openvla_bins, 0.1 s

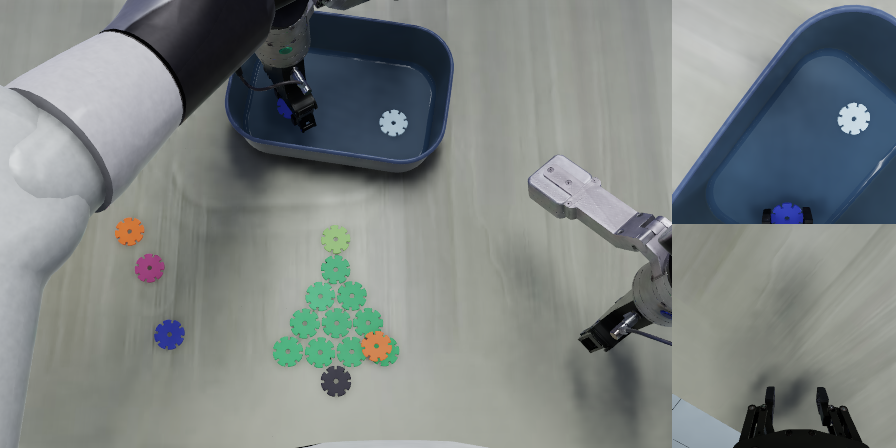R 274 96 783, 0 28 96, 77 -62 18, 42. L -52 -141 900, 1 28 96, 50 83 -24, 31. Camera 858, -1 -28 -96

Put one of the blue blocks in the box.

128 128 128 128 128 128 157 128 128 128 128 128 128 89
